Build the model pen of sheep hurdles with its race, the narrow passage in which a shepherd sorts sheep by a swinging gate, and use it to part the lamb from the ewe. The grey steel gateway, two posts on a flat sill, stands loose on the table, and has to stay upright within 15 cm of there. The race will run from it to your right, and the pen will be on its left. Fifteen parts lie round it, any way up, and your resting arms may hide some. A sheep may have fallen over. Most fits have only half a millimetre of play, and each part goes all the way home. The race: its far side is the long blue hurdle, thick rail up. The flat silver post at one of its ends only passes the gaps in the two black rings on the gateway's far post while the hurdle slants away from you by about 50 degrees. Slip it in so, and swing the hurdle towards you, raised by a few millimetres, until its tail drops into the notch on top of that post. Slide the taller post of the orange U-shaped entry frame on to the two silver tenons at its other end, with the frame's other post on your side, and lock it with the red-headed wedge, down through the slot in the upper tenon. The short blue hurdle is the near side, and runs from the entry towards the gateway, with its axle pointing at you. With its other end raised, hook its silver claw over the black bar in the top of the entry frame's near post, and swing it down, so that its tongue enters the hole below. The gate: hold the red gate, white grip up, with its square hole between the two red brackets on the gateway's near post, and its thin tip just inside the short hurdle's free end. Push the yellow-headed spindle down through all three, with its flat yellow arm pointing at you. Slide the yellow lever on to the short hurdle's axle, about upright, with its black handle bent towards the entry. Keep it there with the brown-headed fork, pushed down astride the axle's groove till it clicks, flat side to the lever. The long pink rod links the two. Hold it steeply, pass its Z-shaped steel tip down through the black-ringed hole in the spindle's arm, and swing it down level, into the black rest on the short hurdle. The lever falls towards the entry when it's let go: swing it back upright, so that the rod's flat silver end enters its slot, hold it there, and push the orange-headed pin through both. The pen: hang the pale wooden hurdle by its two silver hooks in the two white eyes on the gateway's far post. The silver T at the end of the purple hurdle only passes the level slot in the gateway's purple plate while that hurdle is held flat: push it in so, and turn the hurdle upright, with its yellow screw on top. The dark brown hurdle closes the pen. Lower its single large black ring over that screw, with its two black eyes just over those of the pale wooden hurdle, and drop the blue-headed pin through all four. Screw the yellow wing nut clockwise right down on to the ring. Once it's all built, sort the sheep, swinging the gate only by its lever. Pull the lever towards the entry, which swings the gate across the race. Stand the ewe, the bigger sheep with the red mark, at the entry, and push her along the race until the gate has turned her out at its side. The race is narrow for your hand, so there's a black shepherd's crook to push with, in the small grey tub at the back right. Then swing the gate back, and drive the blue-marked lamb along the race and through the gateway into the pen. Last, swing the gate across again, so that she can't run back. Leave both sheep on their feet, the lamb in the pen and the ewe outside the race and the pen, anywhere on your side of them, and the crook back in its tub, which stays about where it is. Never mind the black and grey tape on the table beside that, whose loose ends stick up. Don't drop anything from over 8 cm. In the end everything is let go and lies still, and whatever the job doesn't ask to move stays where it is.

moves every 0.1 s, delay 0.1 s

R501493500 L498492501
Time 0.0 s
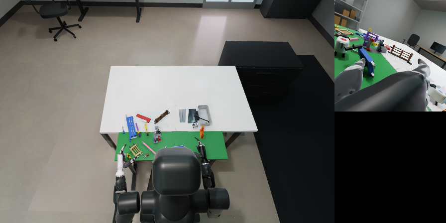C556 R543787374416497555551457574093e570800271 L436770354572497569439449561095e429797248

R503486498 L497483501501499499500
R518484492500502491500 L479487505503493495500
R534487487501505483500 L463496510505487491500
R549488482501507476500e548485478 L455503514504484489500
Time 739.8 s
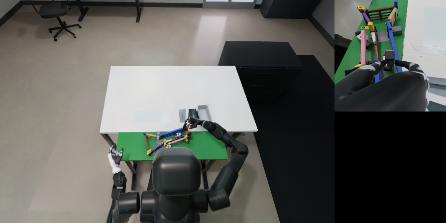C556 R532776407424562481483508598015e604735342 L415769361546459579414503551055e420795253

hold
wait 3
R494500498
R488499496
R484499494
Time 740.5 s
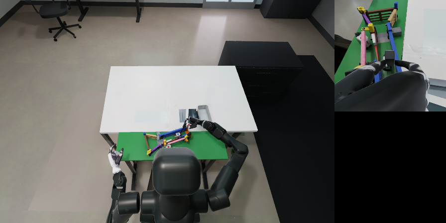C556 R531776406423562482483507598015e604734342 L415769361546459579414503551055e420795253

R483500494
R483500494e494491506
R484501494e494488507
R485499494
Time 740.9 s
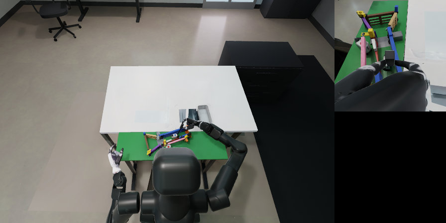C556 R525776404423561482484508598015e603733343 L415769361546459579414503551055e420795253

R483498494
R483500494
R484502493500501500491e492489507
R490501496e494484507
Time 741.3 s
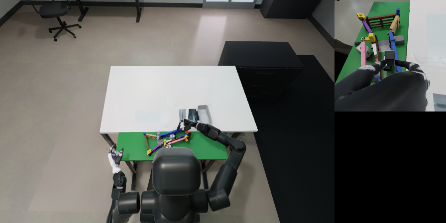C556 R520776402423561483484508598015e600731345 L415769361546459579414503551055e420795253

R491499496
R490497498
R489499496
R493501497e493487506
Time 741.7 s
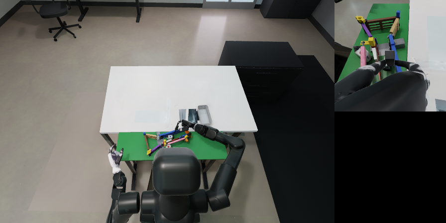C556 R516775401423561483484507598015e598727347 L415769361546459579414503551055e420795253

R494501498e492483506
R494499499
R492497499
R491499497
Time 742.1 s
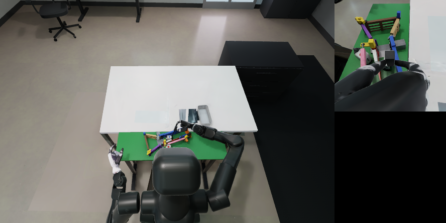C556 R514776400423561483485507599015e596724349 L415769361546459579414503551055e420795253

R494501497e493490504
R497501498e495490503
hold
R499498501
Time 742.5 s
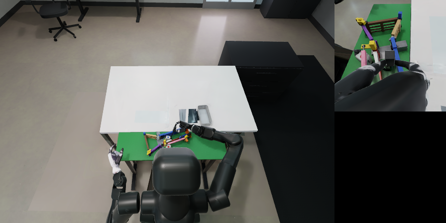C556 R512776399423562483485508598015e595722350 L415769361546459579414503551055e420795253

hold
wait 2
R494500499
R488499498
R484499495499498500491
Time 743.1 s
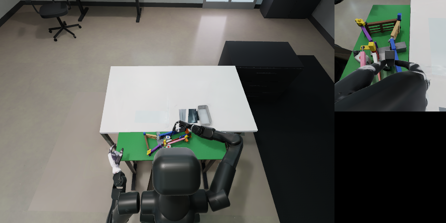C556 R511776399423562484485507599015e594721350 L415769361546459579414503551055e420795253

R482499494e484488508
R481498494500498501491e483486508
R479497493501496500491
R479498492500496501491
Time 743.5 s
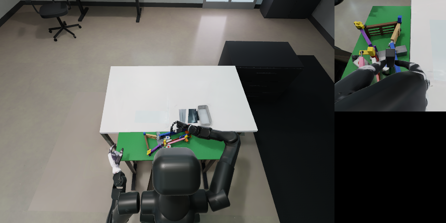C556 R506776398423562483484507598015e589719352 L415769361546459579414503551055e420795253

R480499492499497501491
R481499493e483491506
R480498494499498501491e481489507
R479497492500497500491
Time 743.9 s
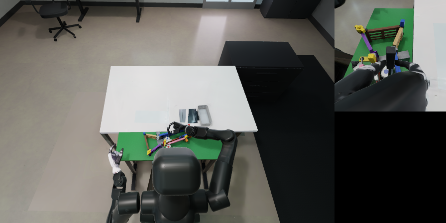C556 R500776396423561481482508598015e584717354 L415769361546459579414503551055e420795253

R481498493
R484500493
R485501493e484492504
R484500493e482490504
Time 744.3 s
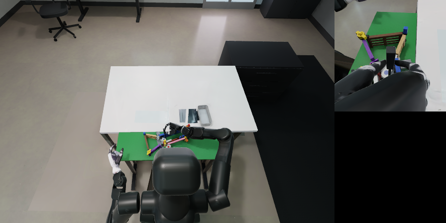C556 R493775394423561480480508598015e579716356 L415769361546459579414503551055e420795253

R483499493
R484499494
R487500494
R490500495e487493502
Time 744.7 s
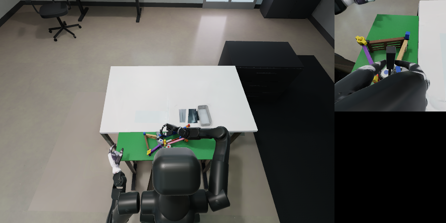C556 R488775392423561479480508598015e573713357 L415769361546459579414503551055e420795253

R494500497e489490501
R494500497
R493500497
R492500497
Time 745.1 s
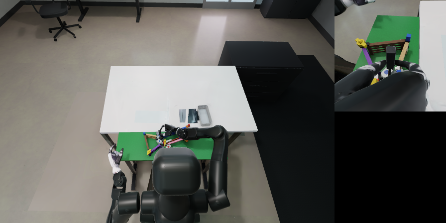C556 R485775391424561479480508598015e570711358 L415769361546459579414503551055e420795253

R492500496
R495500497
R498500499e493494500
Re495494500
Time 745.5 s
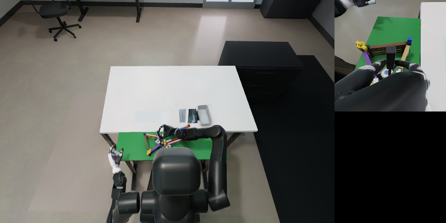C556 R483775390423561479480508598015e568711358 L415769361546459579414503551055e420795253

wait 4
R503500501
R506500502
R506500502501495502491
R506501500501490503491
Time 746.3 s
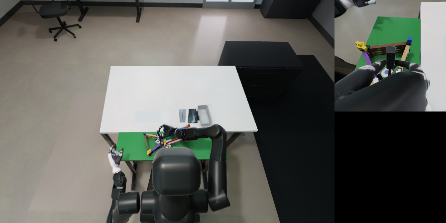C556 R483775390424561478478507597015e567710358 L415769361546459579414503551055e420795253

R506502501501488504491
R507504502501489503491
R505504501501489503491
R503502500501488504491
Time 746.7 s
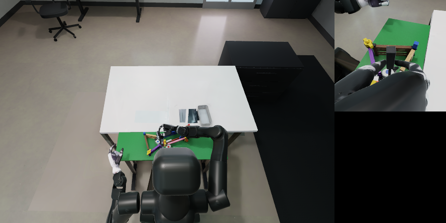C556 R484774389426557466461504592015e570712358 L415769361546459579414503551055e420795253

R504502501501488504491
R505504501501489504491
R505504501502489504491e508528499
R503503500502488504491e506532498
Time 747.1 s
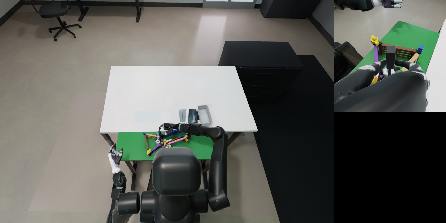C556 R485774389429554456448501585015e571716358 L415769361546459579414503551055e420795253

R503503502500490505491
R504505502500490505491
R503504500501488504491
R502504500501488504491e494546494
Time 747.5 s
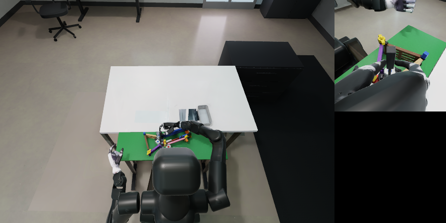C556 R487774389436552444432495573015e571727357 L415769361546459579414503551055e420795253

R500503502500494504491
R499504502497501504491
R500505499
R501503499
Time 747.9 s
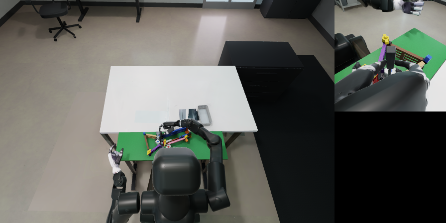C556 R487774389439550439427493567015e569737356 L415769361546459579414503551055e420795253

hold
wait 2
R498500500500501500491
R496500501
R495500500500502501491
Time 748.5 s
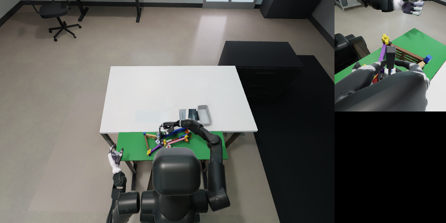C556 R487774389439550439427493568015e569737356 L415769361546459579414503551055e420795253

R494500500e502512497
R494500498e501514496
R492499497
R495501496
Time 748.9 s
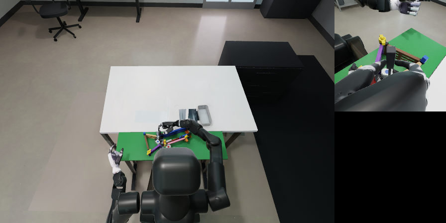C556 R485774390437550441428492569015e569740355 L415769361546459579414503551055e420795253

R495501496
R494501497
R494501498e499510497
R494501497e498512497
